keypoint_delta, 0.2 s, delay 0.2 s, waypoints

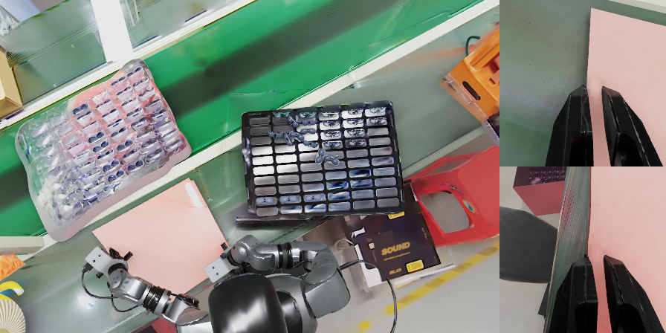R -133 1067 -98, -54 75 -38, -57 1 82, 9. L -468 1067 -47, -56 68 48, 67 3 74, 10. Camera 1084, -3 98 20, 100 4 0

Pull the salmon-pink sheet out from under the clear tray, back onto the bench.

R500499498497499504507499489 L499500500495501491509502507
